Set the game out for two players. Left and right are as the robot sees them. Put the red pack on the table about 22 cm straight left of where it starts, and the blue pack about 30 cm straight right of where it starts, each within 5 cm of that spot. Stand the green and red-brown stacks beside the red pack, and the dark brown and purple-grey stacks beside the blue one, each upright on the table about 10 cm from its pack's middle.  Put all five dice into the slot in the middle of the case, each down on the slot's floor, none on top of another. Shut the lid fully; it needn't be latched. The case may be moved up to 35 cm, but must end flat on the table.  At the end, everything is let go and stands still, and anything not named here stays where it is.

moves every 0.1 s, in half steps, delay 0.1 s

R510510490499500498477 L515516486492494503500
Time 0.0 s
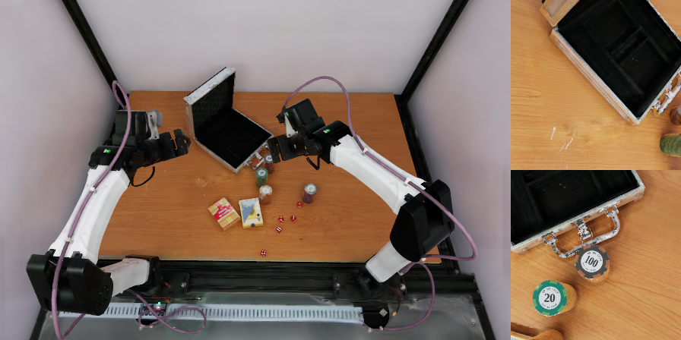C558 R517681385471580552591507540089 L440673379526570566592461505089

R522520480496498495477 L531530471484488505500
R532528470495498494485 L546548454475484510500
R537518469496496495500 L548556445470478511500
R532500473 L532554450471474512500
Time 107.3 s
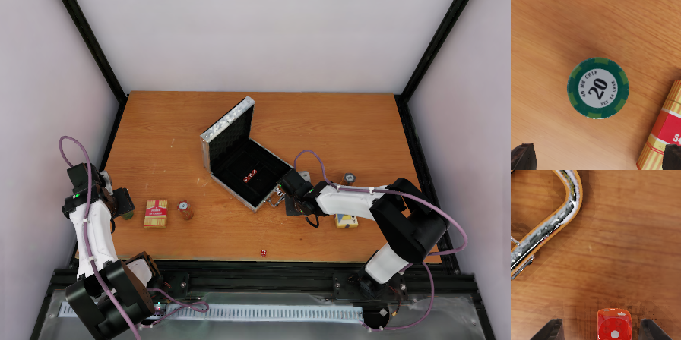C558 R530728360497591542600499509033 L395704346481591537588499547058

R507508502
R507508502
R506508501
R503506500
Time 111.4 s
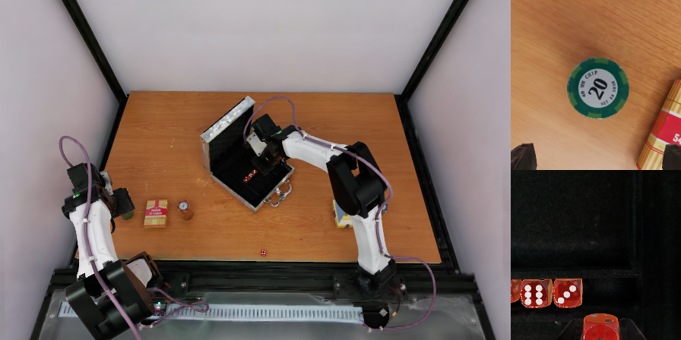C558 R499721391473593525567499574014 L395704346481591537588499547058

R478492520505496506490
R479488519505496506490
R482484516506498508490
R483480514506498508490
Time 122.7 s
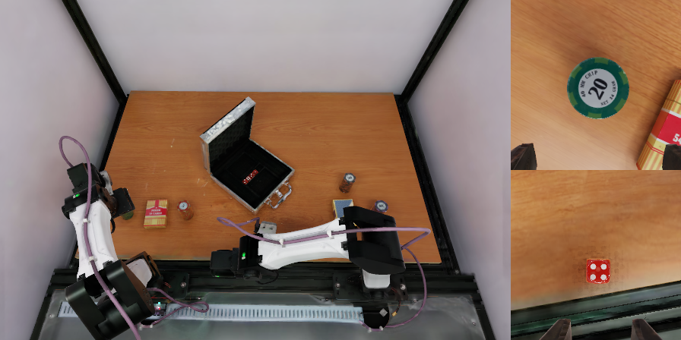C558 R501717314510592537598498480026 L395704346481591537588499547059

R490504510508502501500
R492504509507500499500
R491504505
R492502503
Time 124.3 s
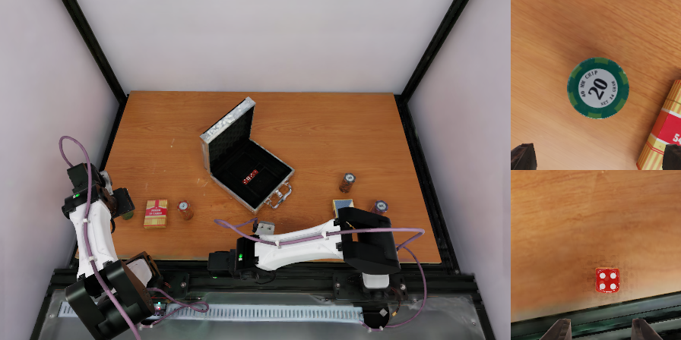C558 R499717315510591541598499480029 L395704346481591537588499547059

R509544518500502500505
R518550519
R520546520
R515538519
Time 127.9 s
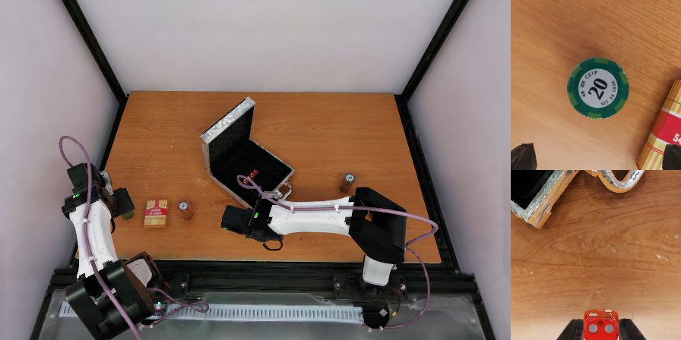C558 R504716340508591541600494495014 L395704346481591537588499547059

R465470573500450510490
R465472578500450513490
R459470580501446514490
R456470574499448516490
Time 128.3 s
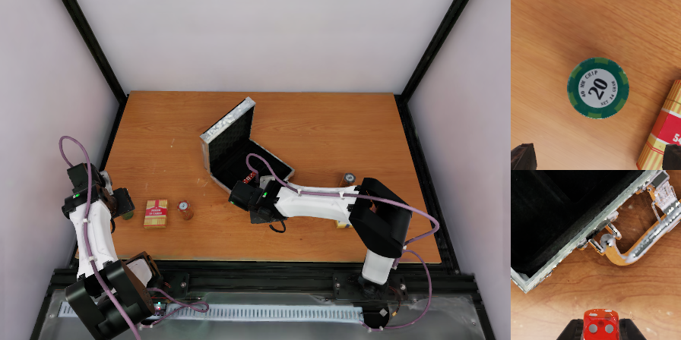C558 R505716351502592539599492514014 L395704346481591537588499547059

R454470581501446517490
R452470588502444516490
R447474582502448516490
R448480586504446515490
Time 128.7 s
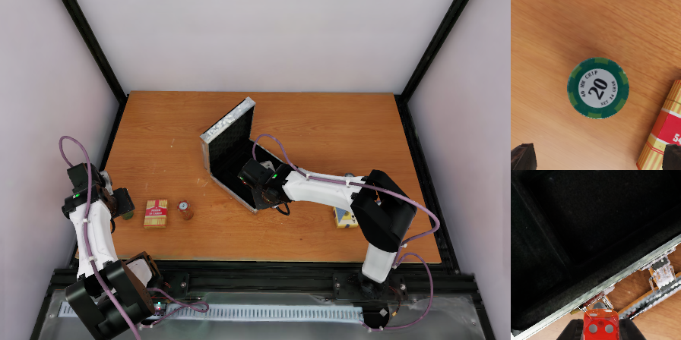C558 R505715364493593537594494533014 L395704346481591537588499547059

R449482588503444513490
R451478581504448515490
R453476590505448516490
R454478584505448516490
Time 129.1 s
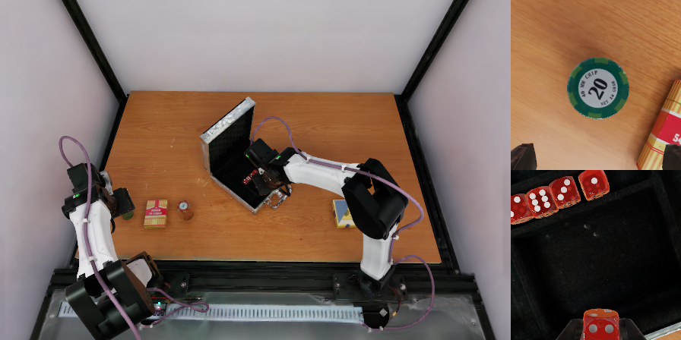C558 R504717375487594533586495550014 L395704346481591537588499547059

R451480581505450516490
R457480559504460515490
R459486545504466515490
R461490535504470515490
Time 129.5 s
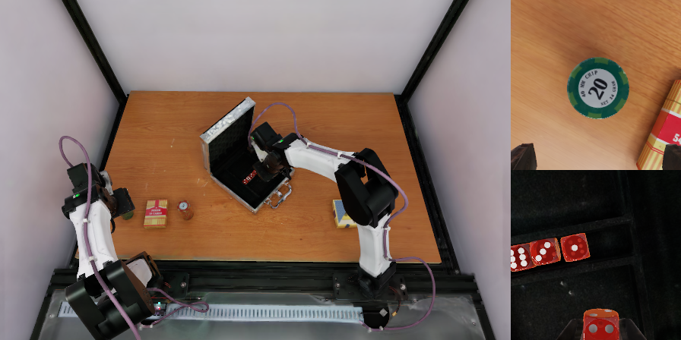C558 R503717385481593530579496562014 L395704346481591537588499547059

R463494534503474513490
R463496531503478513490
R467492533505482514490
R469486532507484515490
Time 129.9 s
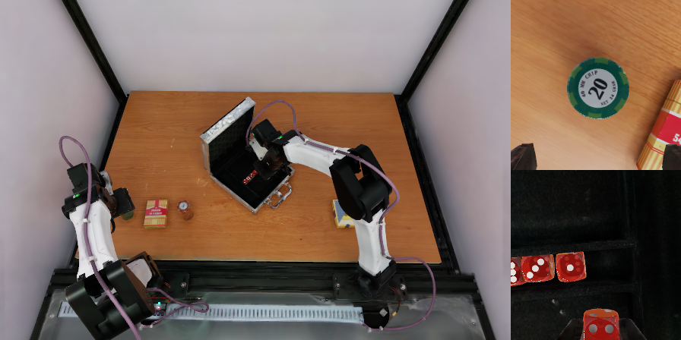C558 R502721388479594527573497569014 L395704346481591537588499547059

R468482530507484515490
R465482533508486517490
R464482535508486517490
R465480530508488517490
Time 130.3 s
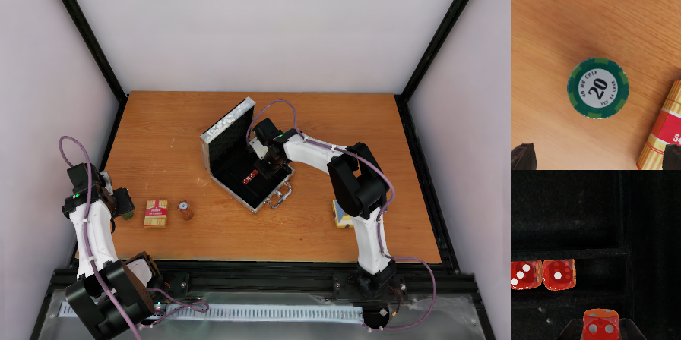C558 R503723389478594525569497572014 L395704346481591537588499547059

R464476528508490517490
R464472525508492517490
R463470524508492517490
R463470524508494517490
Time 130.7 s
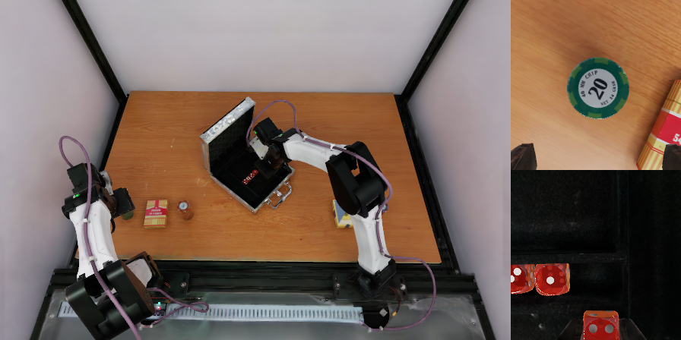C558 R503724390478595524568497573014 L395704346481591537588499547059

R463470524508494517490
R466472521508494517490
R472476516508496514490
R483486508505496509490
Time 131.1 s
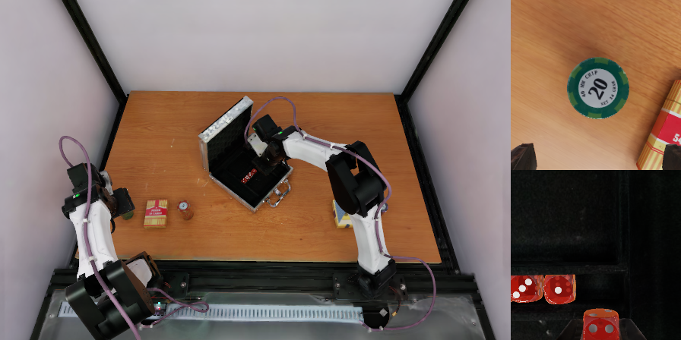C558 R499721392472593526567499574014 L395704346481591537588499547059

hold
R504500495
R506502495
R508502497
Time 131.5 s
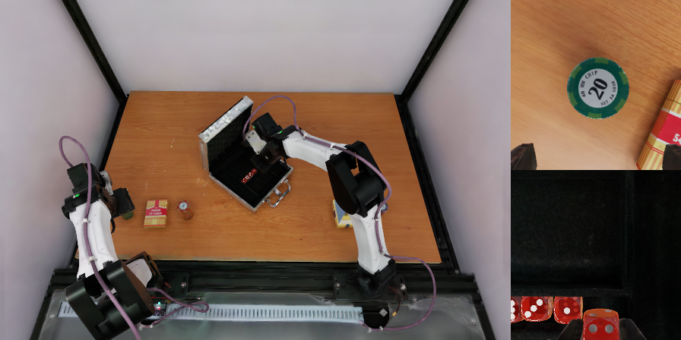C558 R498720394469591527566501575014 L395704346481591537588499547059

R508502497
R508502497
R508502497
R508502497
R506502495
R506502495
R506502495
R505504496
R502506499
R500510500
R497512502
R497512502
R497510502
R497510502
R497510502
R497512502
R497510502
R497510502
R497510502
R497510502
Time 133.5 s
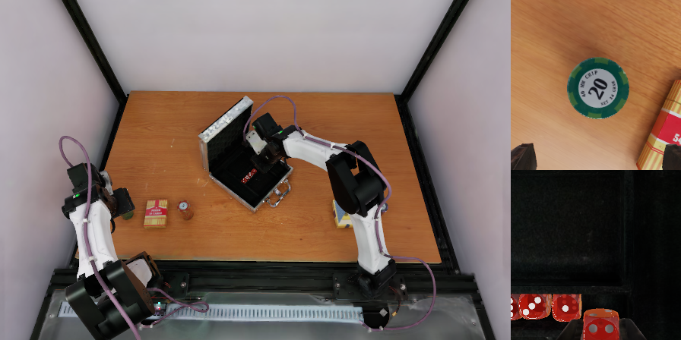C558 R498721393469592526566501575014 L395704346481591537588499547059

R497504502
R495498504
R496492505
R496492505
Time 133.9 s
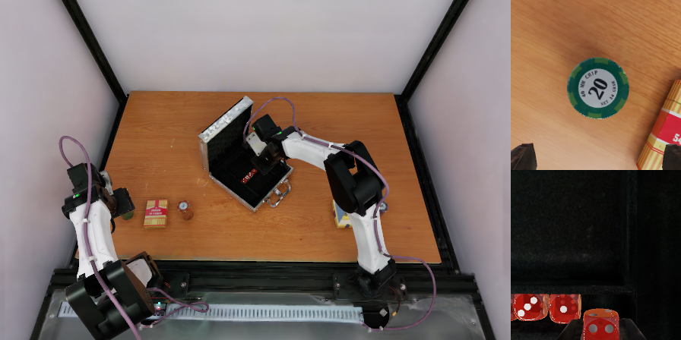C558 R498722393470592525566501575014 L395704346481591537588499547059

R496494505
R496496505
R496494505
R496496505
R495496504
R496496505
R497496502
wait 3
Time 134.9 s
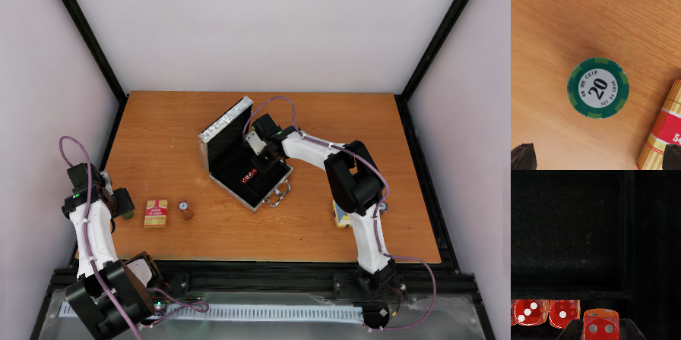C558 R497722394469592526566501575014 L395704346481591537588499547059

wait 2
R502500499
R503504498499498498490
R503508498
R502512496498498497490
R504516495
R504520495495500496490
R505524494495500496490
R504520495495500496490
R504514495
R504514495
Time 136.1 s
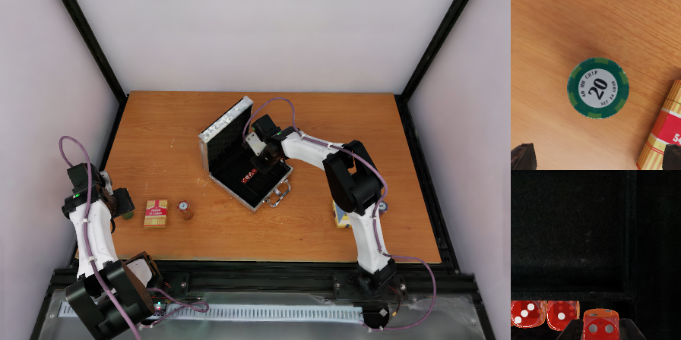C558 R497723394470592525566501575014 L395704346481591537588499547059

R505514496
R504514495
R504514495
R504514495
R505514494
R505510494
R505502494
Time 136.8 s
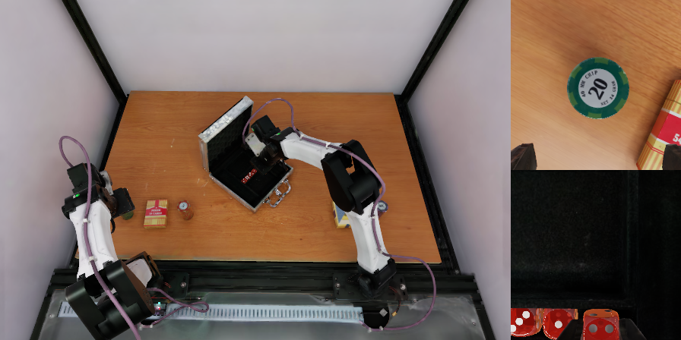C558 R497724394470592525566501575014 L395704346481591537588499547059

R507502492
R507502492
R505502494
R505502494
R505502494
R505502494
R505502494
R505502494
R504500495
R502500496
R502500496
R502500496
R502500496
R502500496
R502500496
R503500498
R503500498
R503500498
R502500496
R503500498499500498514
R503500498499500498514
R502500499500500500513
R501498504
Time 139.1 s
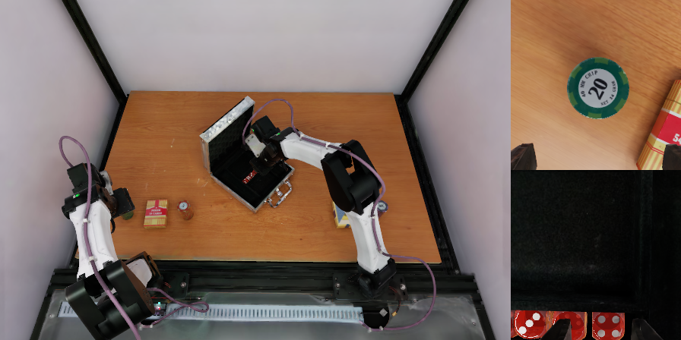C558 R497725393470593523565502576027 L395704346481591537588499547059

R501498507
R501498507
R504472502
R509444498
R526404485
R537366476
